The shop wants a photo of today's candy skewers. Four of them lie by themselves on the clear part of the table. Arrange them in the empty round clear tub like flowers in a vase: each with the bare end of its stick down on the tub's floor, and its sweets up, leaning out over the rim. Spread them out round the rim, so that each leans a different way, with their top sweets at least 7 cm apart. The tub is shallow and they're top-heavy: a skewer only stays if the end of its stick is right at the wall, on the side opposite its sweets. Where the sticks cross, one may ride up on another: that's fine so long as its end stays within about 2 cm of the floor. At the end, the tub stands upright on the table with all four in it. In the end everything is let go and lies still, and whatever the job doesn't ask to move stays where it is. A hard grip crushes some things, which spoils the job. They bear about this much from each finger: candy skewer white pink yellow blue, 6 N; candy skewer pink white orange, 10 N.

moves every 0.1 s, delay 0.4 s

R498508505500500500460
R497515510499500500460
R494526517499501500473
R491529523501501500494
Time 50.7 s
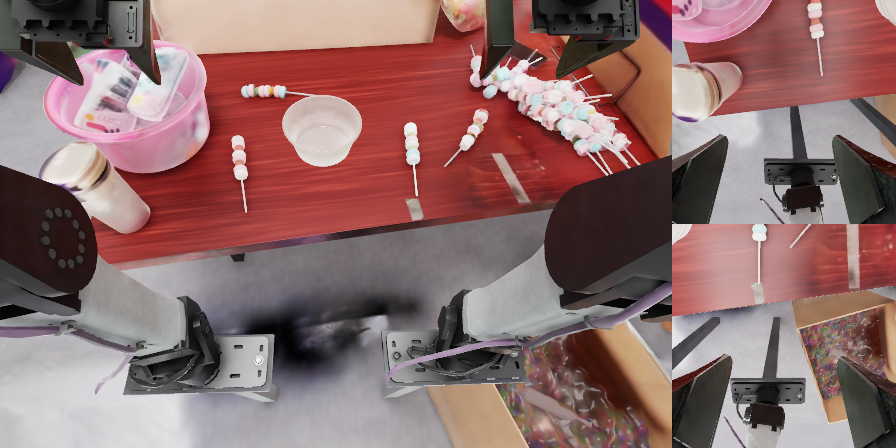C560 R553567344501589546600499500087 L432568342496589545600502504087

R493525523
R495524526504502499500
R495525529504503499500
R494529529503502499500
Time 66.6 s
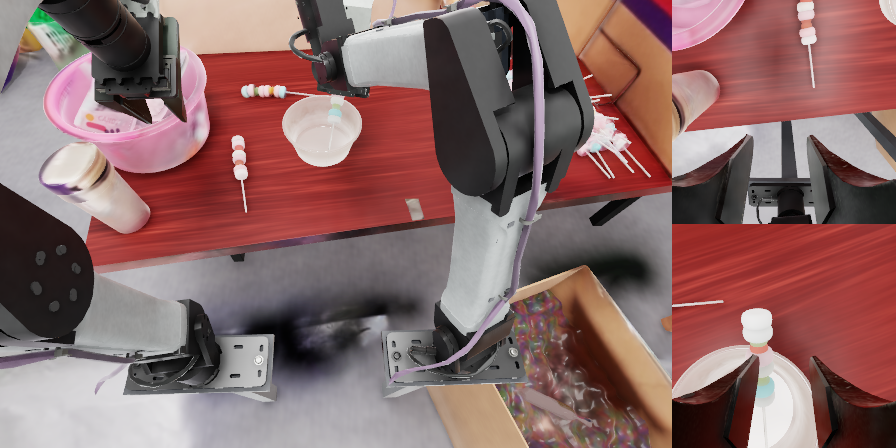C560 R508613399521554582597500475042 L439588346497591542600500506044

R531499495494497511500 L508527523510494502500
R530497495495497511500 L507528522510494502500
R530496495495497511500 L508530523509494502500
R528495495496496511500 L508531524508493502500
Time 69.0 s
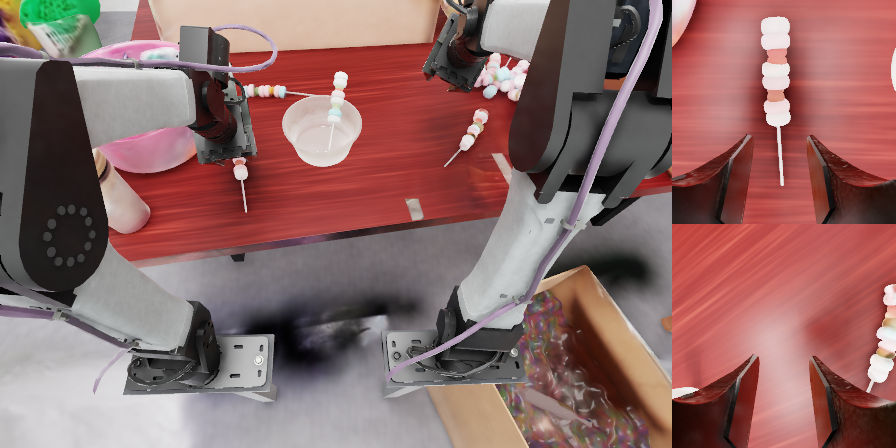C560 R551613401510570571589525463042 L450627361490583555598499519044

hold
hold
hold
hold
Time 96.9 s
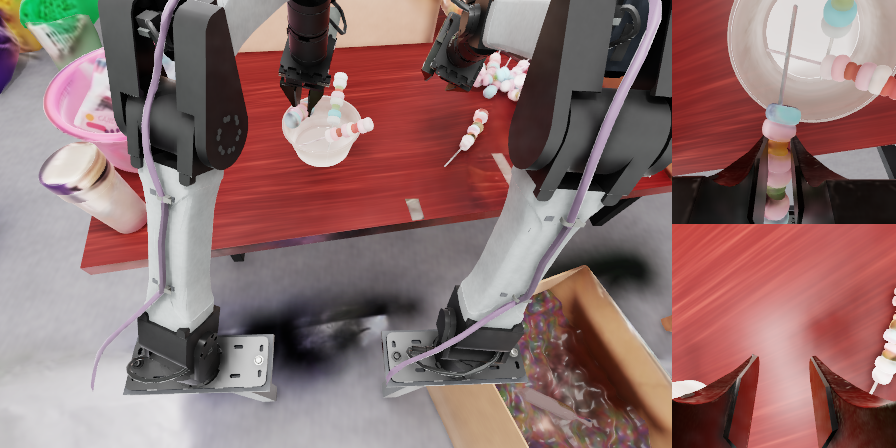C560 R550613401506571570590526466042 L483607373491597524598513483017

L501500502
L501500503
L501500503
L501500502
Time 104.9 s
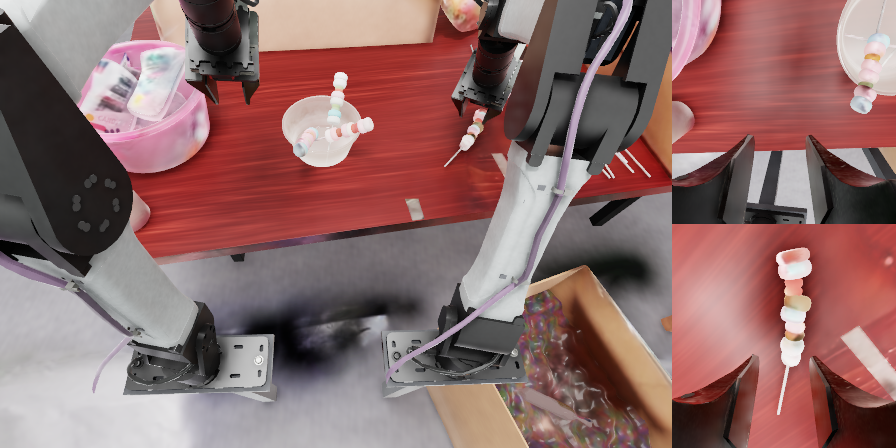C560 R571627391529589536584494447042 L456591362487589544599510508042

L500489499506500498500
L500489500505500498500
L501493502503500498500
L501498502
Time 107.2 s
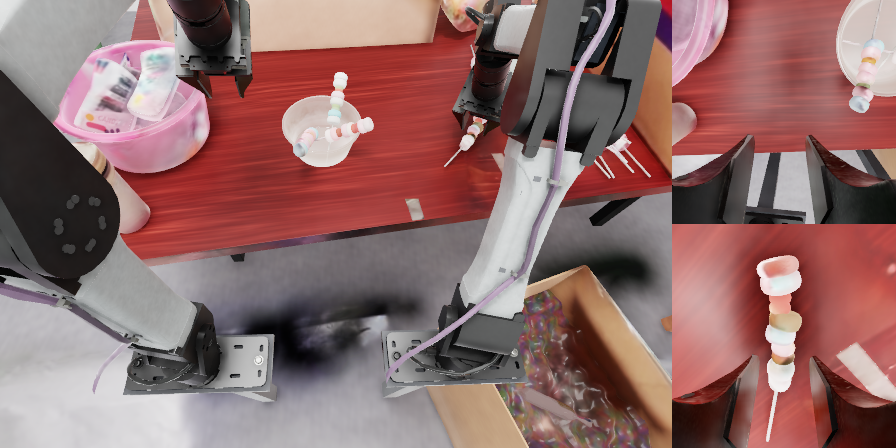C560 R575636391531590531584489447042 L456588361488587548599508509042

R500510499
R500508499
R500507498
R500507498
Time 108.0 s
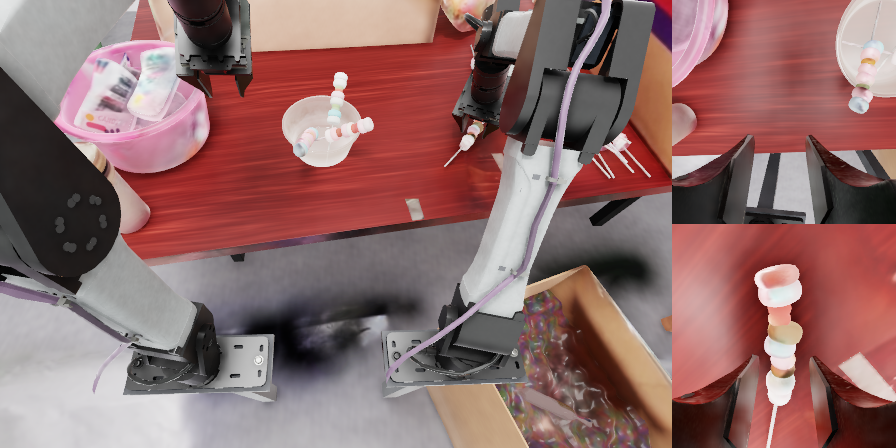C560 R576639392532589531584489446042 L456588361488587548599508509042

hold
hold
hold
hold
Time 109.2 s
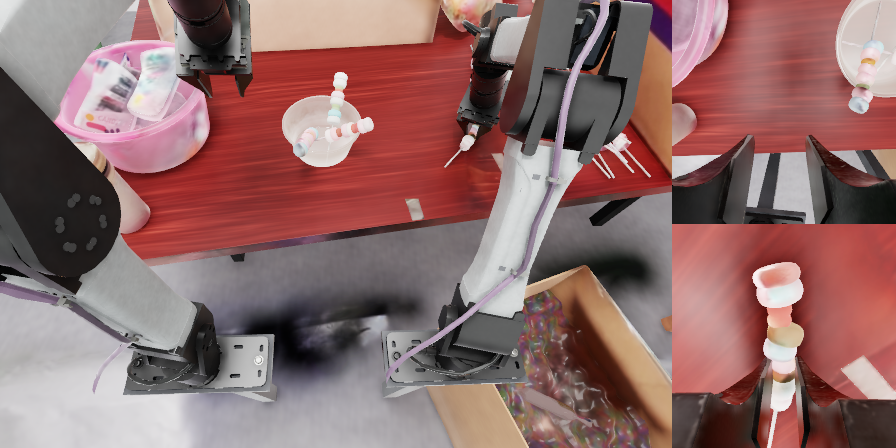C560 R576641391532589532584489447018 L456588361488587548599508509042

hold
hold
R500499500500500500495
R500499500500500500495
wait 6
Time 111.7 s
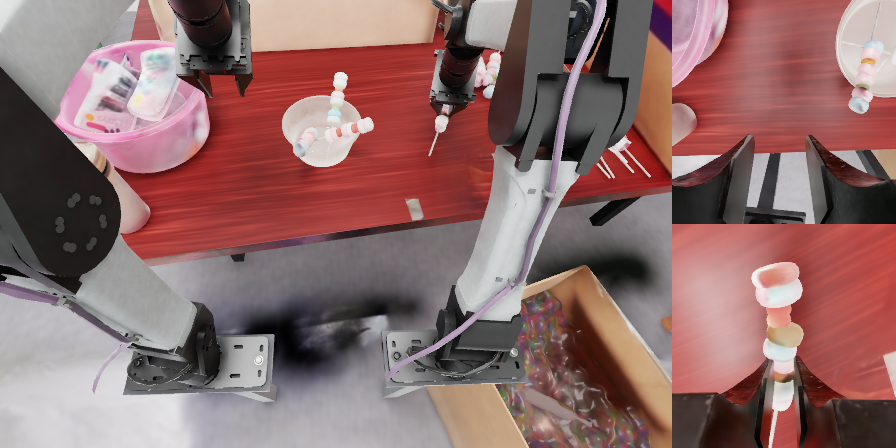C560 R553626395517585550597493479015 L456588361488587548599508509042

R442440516521473504500
R442440514522472504500
R442440513522472505500
R443442511522472505500
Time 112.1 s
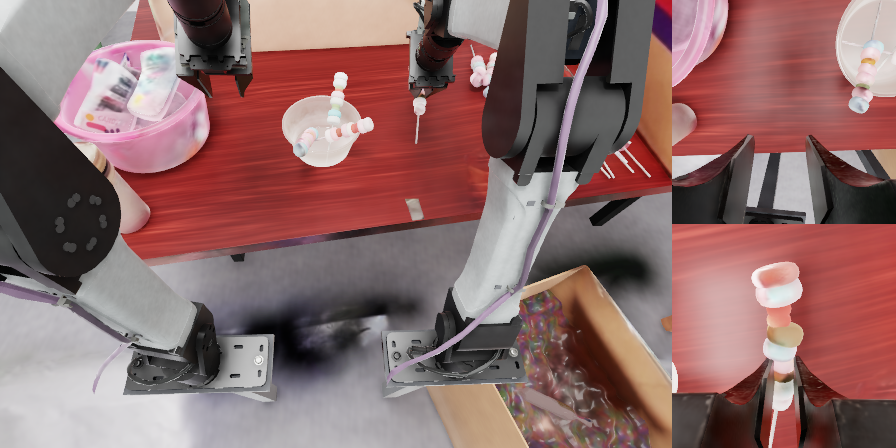C560 R538617399502579561600496502015 L456588361488587548599508509042

R443443509521472505500
R455449507519478505500
R453451506519478505500
R450450505520476505500
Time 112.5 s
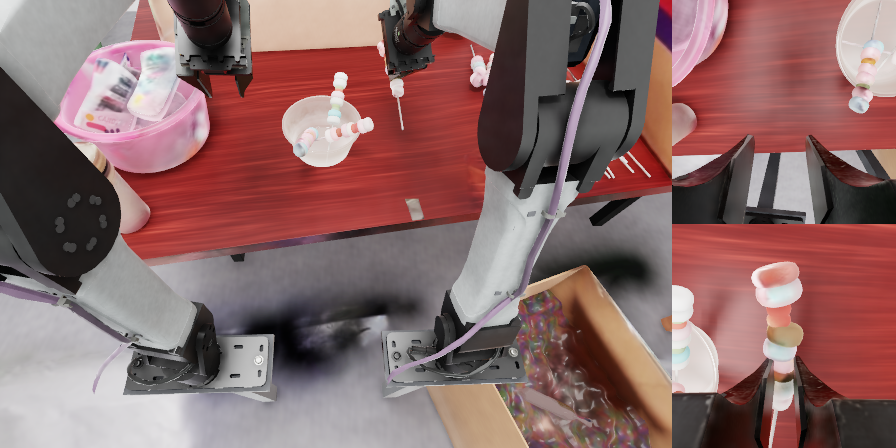C560 R524608402485571568597497525015 L456588361488587548599508509042

R443452502521472505500
R438454499521470505500
R438460497521469505500
R439465495521469505500
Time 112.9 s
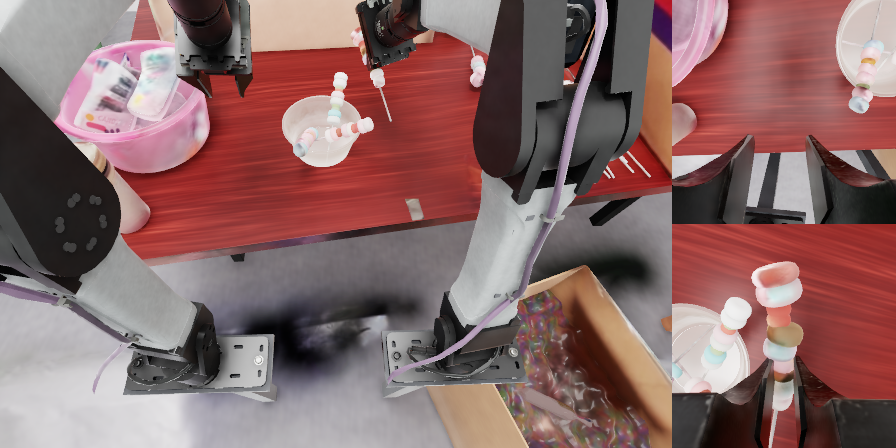C560 R513604403471566569590495543015 L456588361488587548599508509042

R439473492521470505500
R439479490520470504500
R453480492516477504500
R456481493516478505500
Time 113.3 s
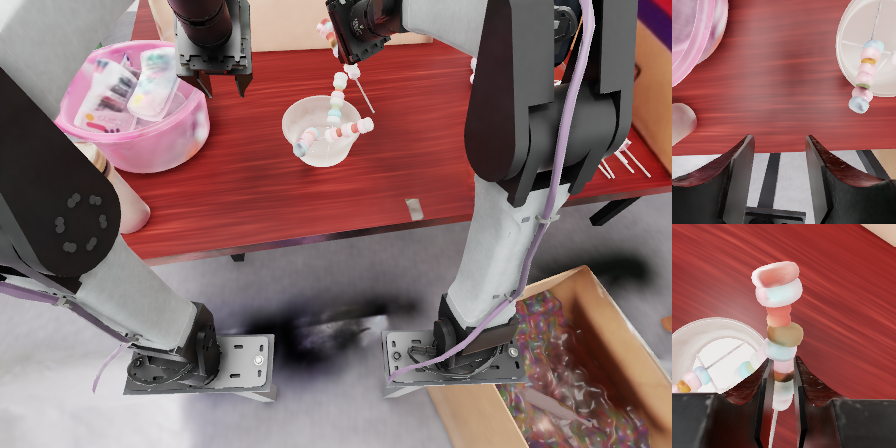C560 R498600402452557567576490564015 L456588361488587548599508509042

R460486493515480505500
R460492491513480504500
R465492492511483504500
R468492493510484504500
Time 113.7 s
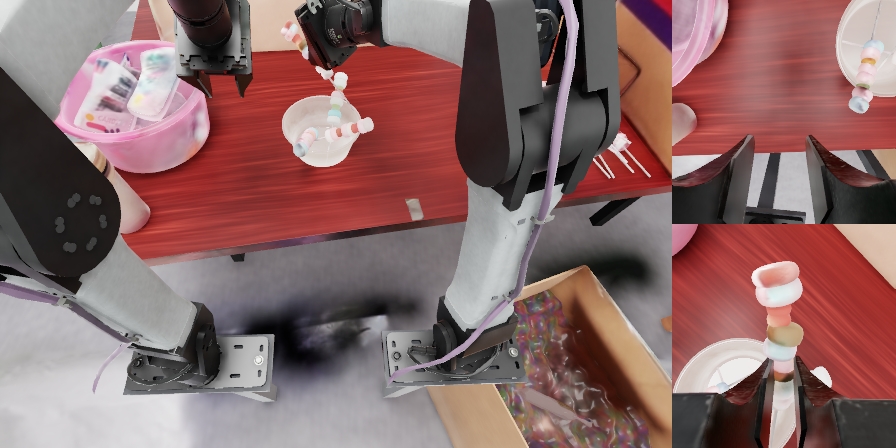C560 R486599400438550561561483577015 L456588361488587548599508509042

R472495493509486504500
R472496493508487504500
R473497492507488504500
R475496493507489504500
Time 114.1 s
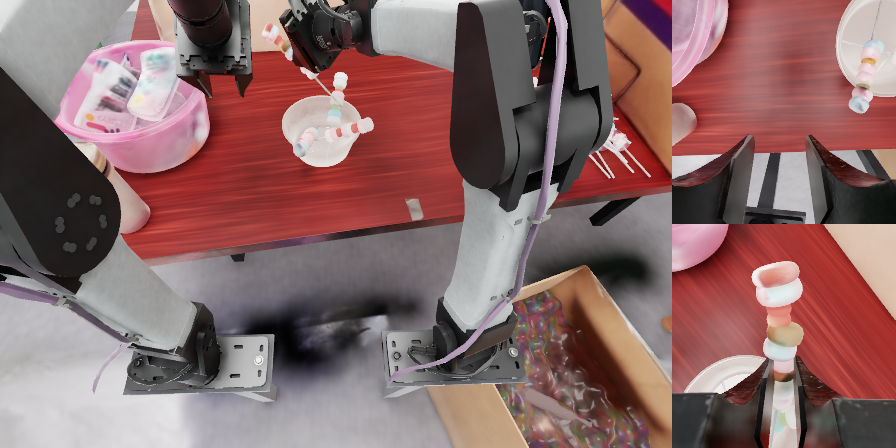C560 R479599398430545556551477583015 L456588361488587548599508509042

R479494494506490504500
R479495495506490504500
R479496494506490504500
R478497493506490504500
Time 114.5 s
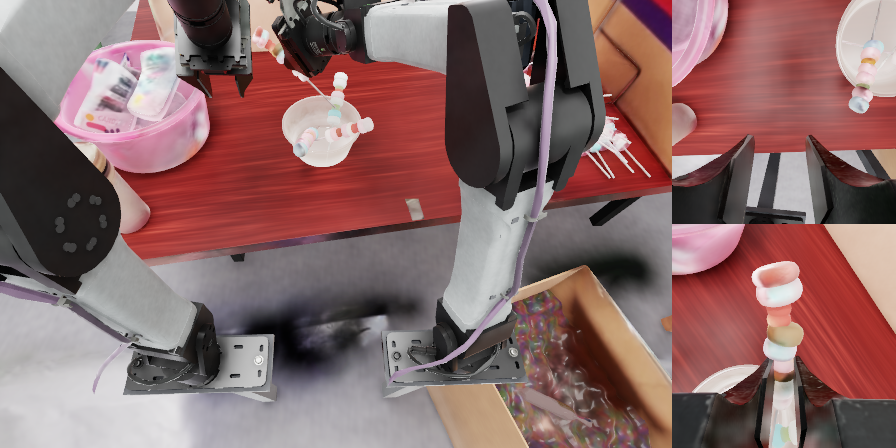C560 R475600397426543553546474585015 L456588361488587548599508509042

R480496493505491504500
R482494494505492504500
R484493496505493504500
R485493496504494504500
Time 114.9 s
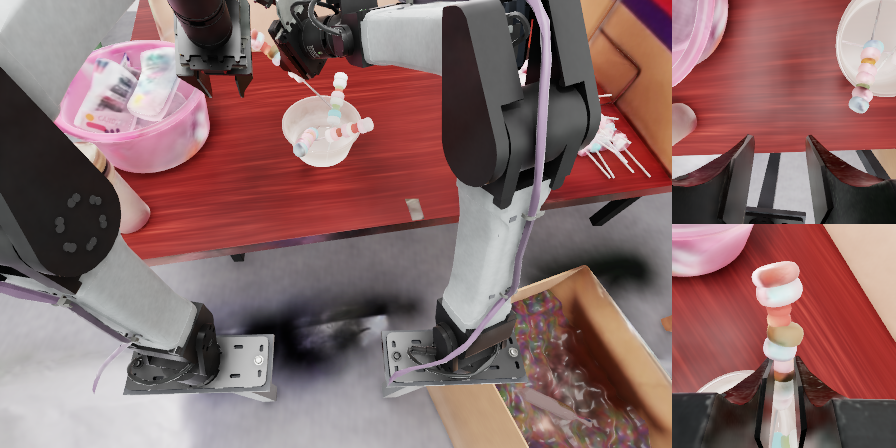C560 R474601396425541551543473586015 L456588361488587548599508509042

R486494495504494504500
R486494495503494503500
R488495495503495503500
R492495498502497502500
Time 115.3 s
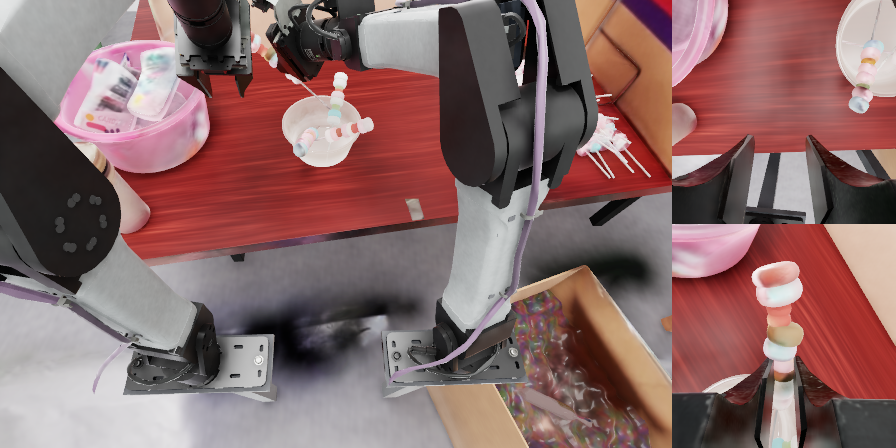C560 R472601396424540550542471586015 L456588361488587548599508509042

R496497500
hold
hold
hold
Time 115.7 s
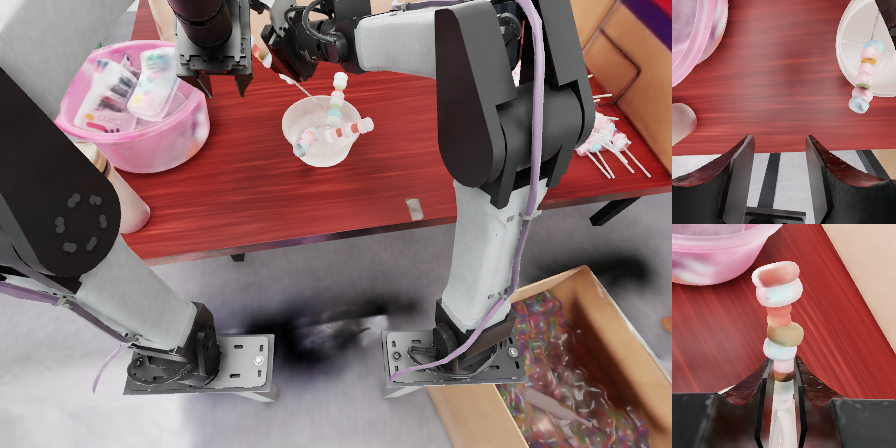C560 R469600395420537548538470587015 L456588361488587548599508509042

hold
R500510500
R500520501
R501535500
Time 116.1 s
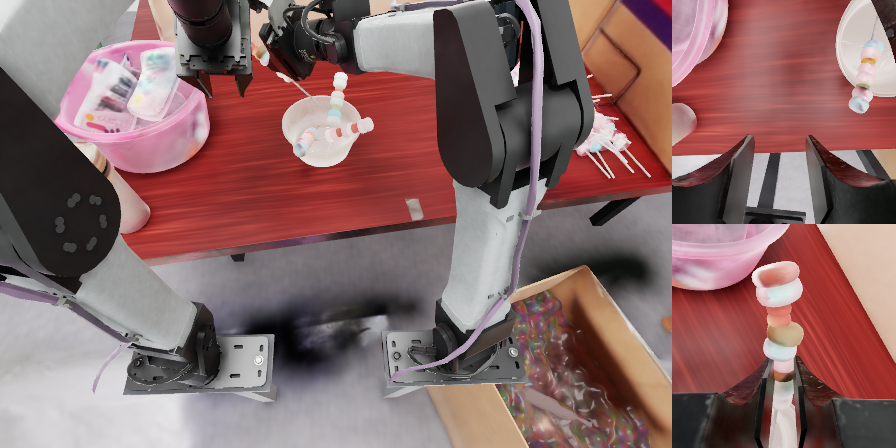C560 R469600395420536547538470587015 L456588361488587548599508509042

R502544500499502499500
R502534501
R508524502
R513515503504502500500
R515510503504502500500
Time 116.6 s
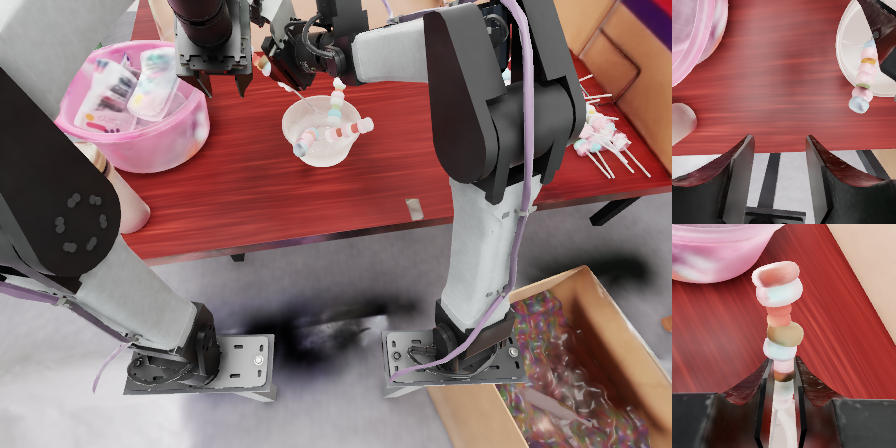C560 R469610394420538546538472588015 L456588361488587548599508509042

R516510503503501497500
R519509504502501495500
R520510502500501494500
R517510500499501495500
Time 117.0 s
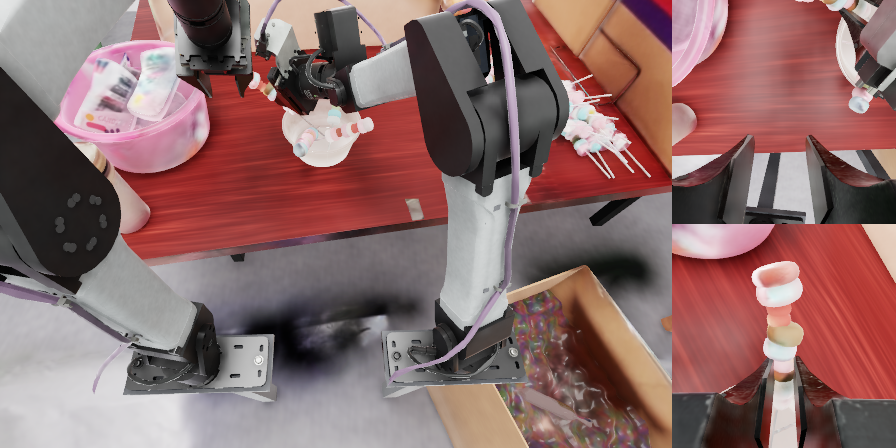C560 R470619392420539546537472588015 L456588361488587548599508509042

R516511498497501495500
R516511497497501494500
R517511496496502494500
R517511496496502494500
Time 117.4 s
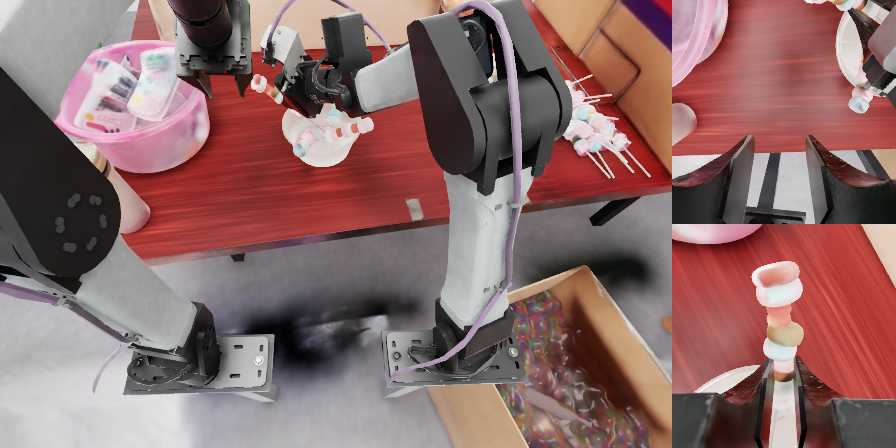C560 R473620393421540547536468587015 L456588361488587548599508509042

R518510496496502494500
R519509497497503494500
R517507498497503495500
R515505498497503496500
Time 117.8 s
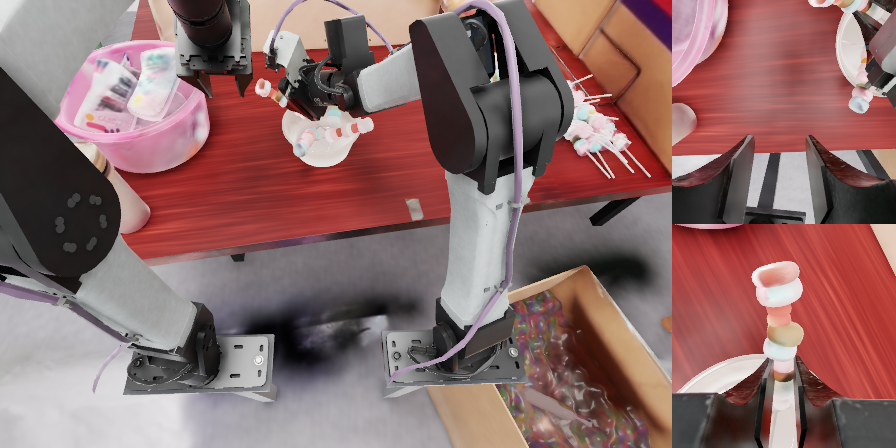C560 R475622393423543546534467588015 L456588361488587548599508509042

R513502499498503497500
R512501500498503497500
R512501500498503497500
R512501500498503497500
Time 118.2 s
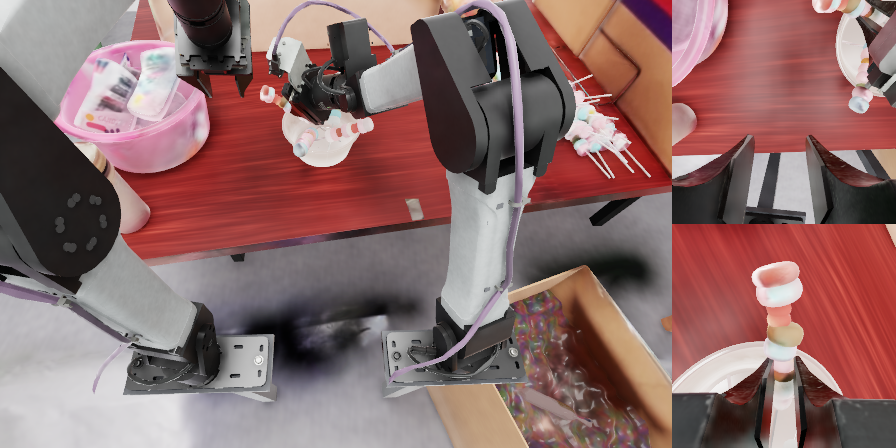C560 R477624392423545546533467588015 L456588361488587548599508509042

R511500500498503498500
R509499499498503498500
R506498499498502498500
R502497498
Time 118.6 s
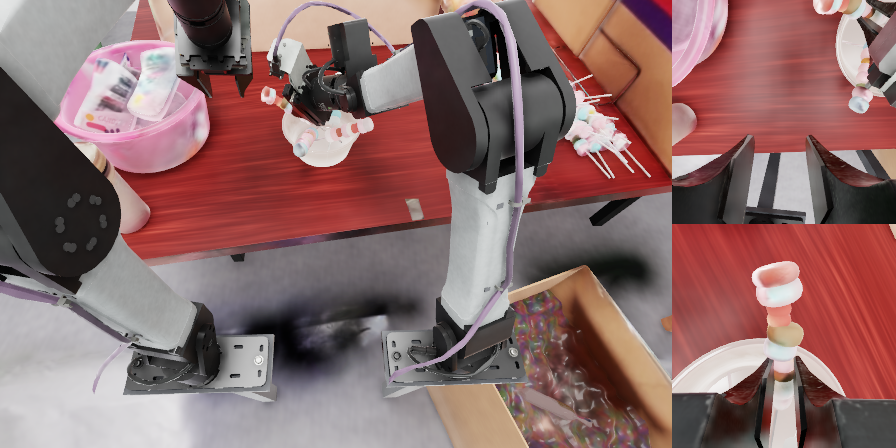C560 R478625392424546546533467588015 L456588361488587548599508509042

R500495500
R499494501
R498494501
R497494502
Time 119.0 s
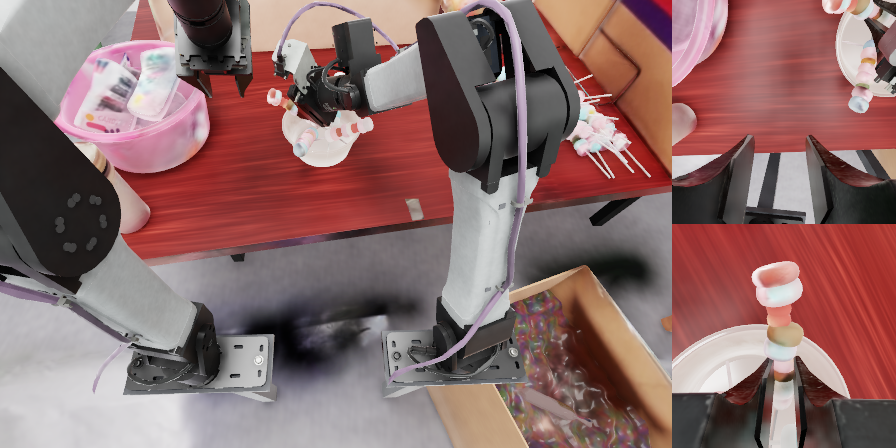C560 R480626392426550546534469589015 L456588361488587548599508509042

R497494502
R497494502
R498494502
R498495502
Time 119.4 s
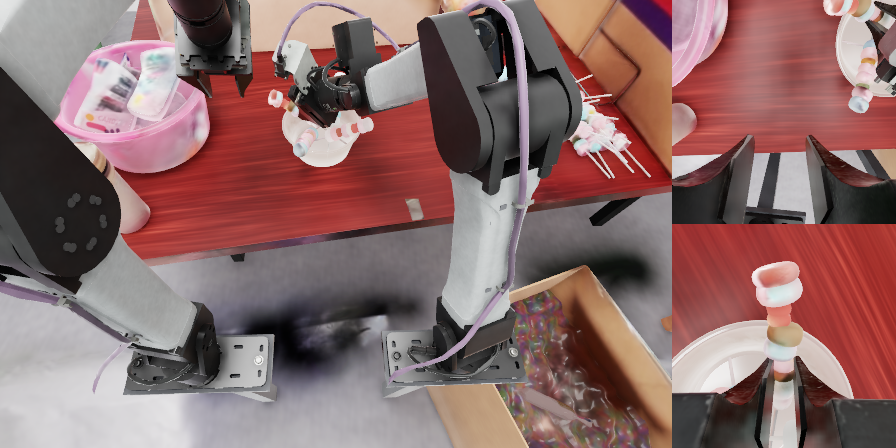C560 R480626391427550546534469589015 L456588361488587548599508509042

R498495502
R499496502
R499497502
R499497502
R499497502
R499497502
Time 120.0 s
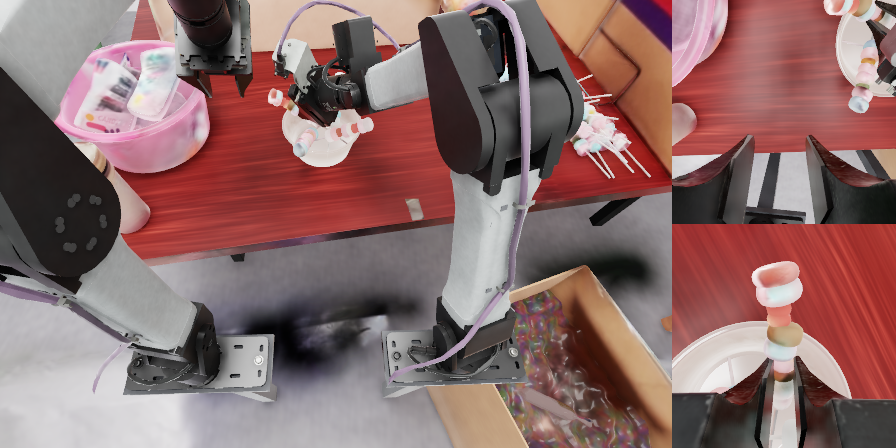C560 R480625391427550546534469589015 L456588361488587548599508509042

R499497502
R499497502
R499497502501500501518
R499498501501500501518
R499498501501500501512
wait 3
R500501499
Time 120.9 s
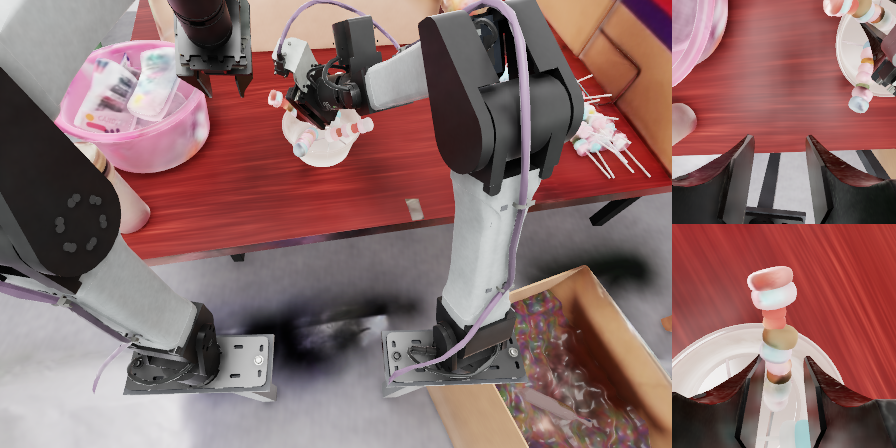C560 R480624392426549547535468588032 L456588361488587548599508509042

R500502499
R500501498
R500501498
R500502498
R500502499
R500503498
R500503498
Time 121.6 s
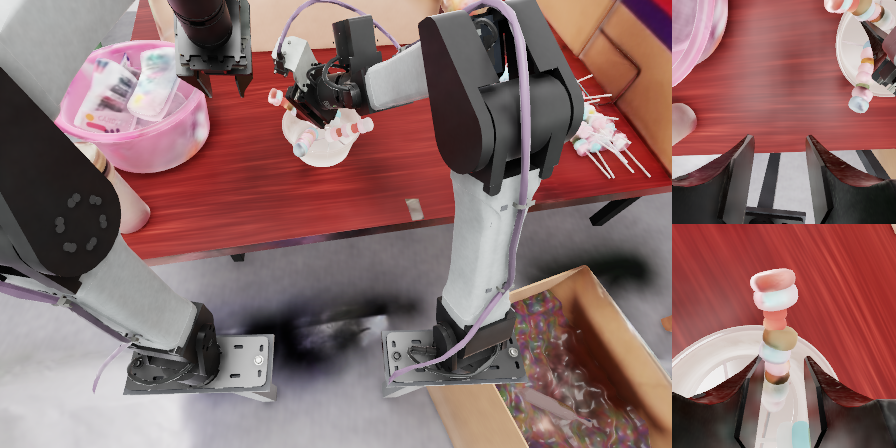C560 R480624392426548547535467588033 L456588361488587548599508509042

R500503498
R500503498
R500503498
R500502499
R500502499
hold
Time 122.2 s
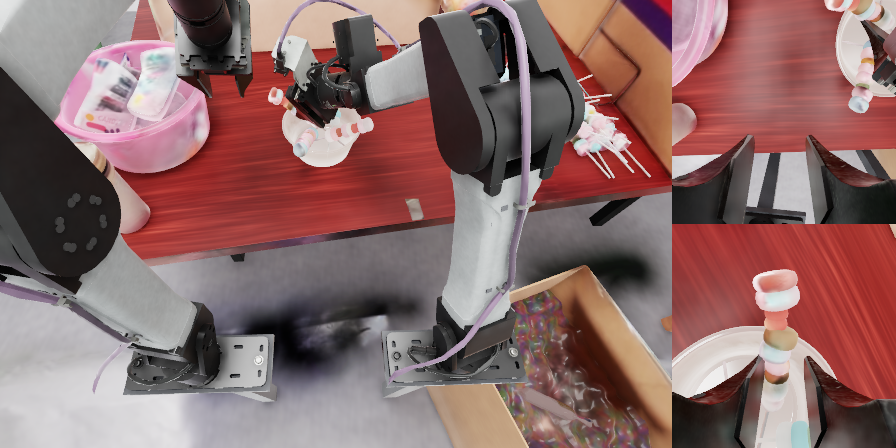C560 R480624392426548547535467588033 L456588361488587548599508509042

hold
hold
hold
R502493496500500500510
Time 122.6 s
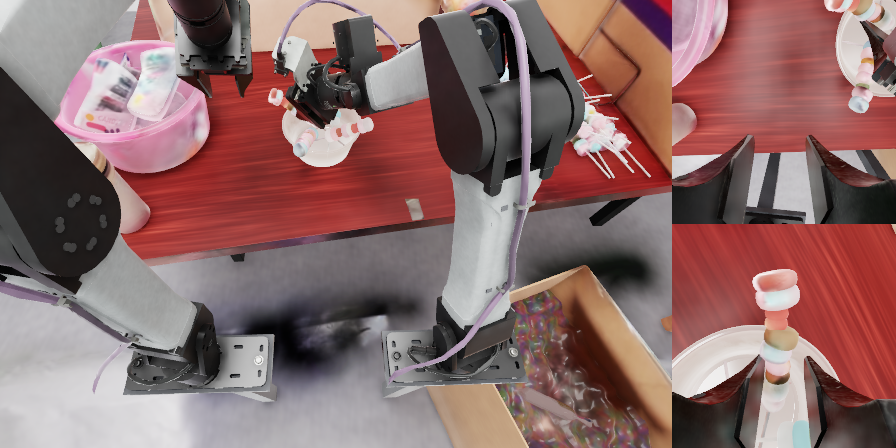C560 R480624392426548547535467588033 L456588361488587548599508509042

R503485492500500500510
R513471492499501500506
R522461492497502500500
R538460493493505500500
R550462496490507499500
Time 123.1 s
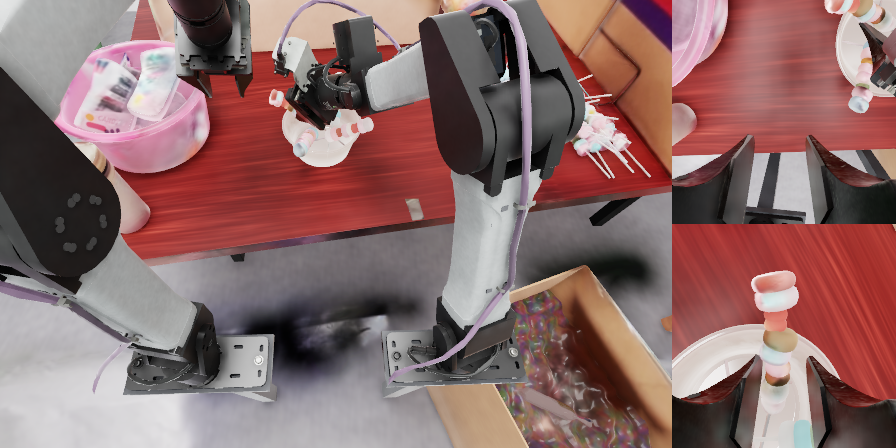C560 R480623391426548547535467588042 L456588361488587548599508509042

R550470492487509497500
R545479484484510496500
R534490478484508496500
R535492479484508496500
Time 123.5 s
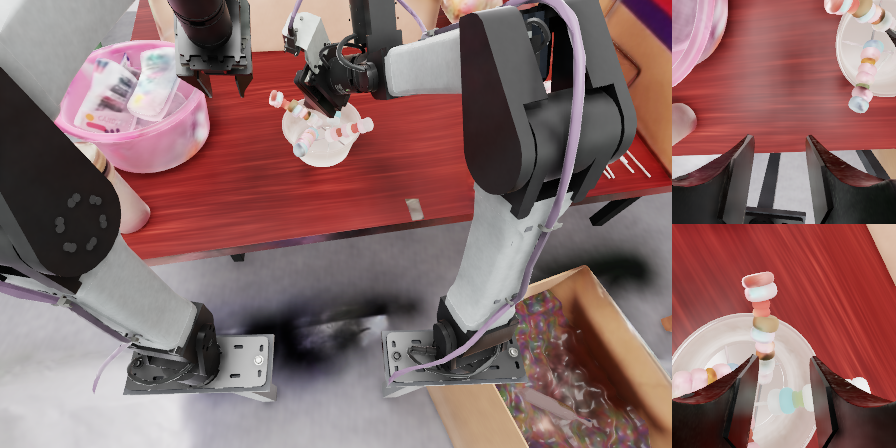C560 R490610391428547551540469586042 L456588361488587548599508509042

R536490483485509497500
R539486487487510497500
R532486488490508497500
R525489487491506497500
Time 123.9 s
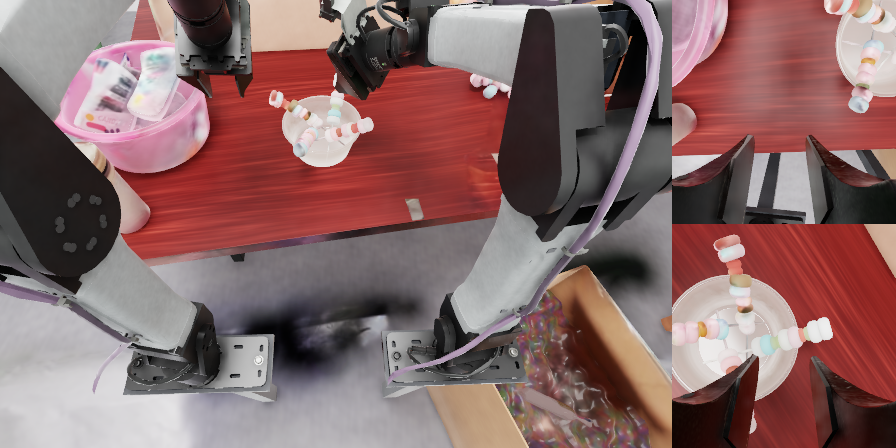C560 R502603387434554551547477585042 L456588361488587548599508509042

R521492488491506497500
R520493490492506497500
R519493492493505497500
R517492493494505497500
